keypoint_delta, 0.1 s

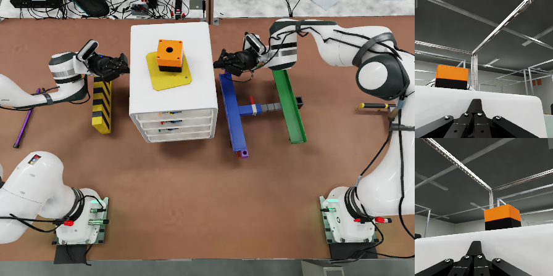R 29 724 553, -75 -47 -47, -53 -1 85, 0. L -282 714 525, 78 -44 -45, -49 1 -87, 0. Camera 1039, 0 93 36, 100 1 0

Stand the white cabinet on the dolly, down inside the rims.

R475469493505494500505494500 L533477495495491500499491508
